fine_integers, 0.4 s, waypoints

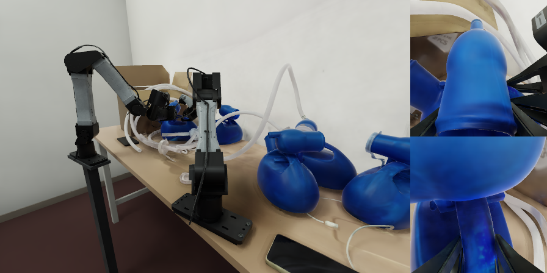R 443 144 123, 1 83 -55, 95 16 26, 31. L 364 170 157, 91 38 -17, 40 -90 14, 53. Camera -312 -514 333, 78 54 -30, 57 -82 0
44325,14438,12251,-14031,-19118,-10349,3117,36402,17046,15734,-22016,-6095,-19188,5313

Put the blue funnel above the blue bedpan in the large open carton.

44172,14055,11584,-14186,-19114,-10019,0,36973,16952,16545,-21969,-6350,-19433,1244
